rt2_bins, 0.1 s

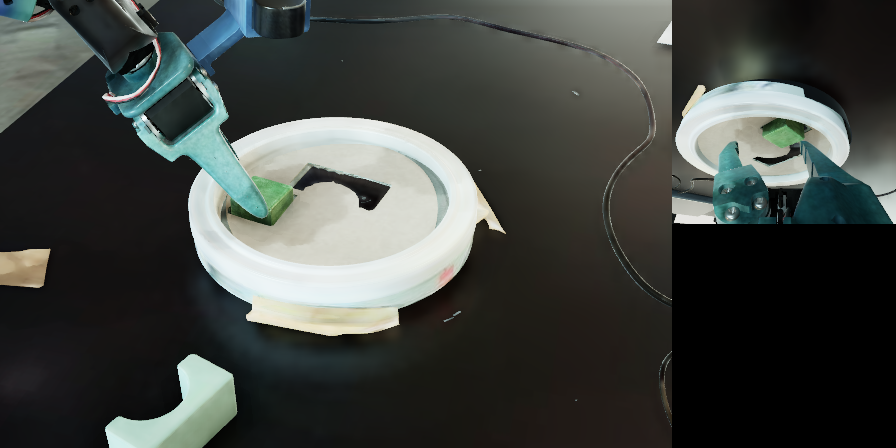R 170 135 51, 39 31 -87, -63 77 -1, 50. Camera 368 -316 373, -23 77 -60, 96 28 -2

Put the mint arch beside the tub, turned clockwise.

0 131 110 129 105 133 145 145
